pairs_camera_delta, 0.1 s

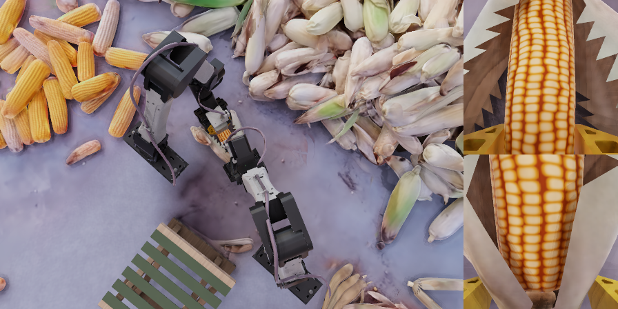R 33 30 1155, -9 -8 99, 87 -50 4, 65. L -40 -92 1171, 35 68 64, -84 53 -11, 41. Camera 1186, -1 -10 -99

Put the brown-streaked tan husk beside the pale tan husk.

R: position x=+10 y=+23 z=+13 rotation rx=-4.1 ry=+2.1 rz=-1.2 grip=-41 | L: position x=-29 y=-42 z=+13 rotation rx=+12.5 ry=-7.7 rz=+0.7 grip=-41
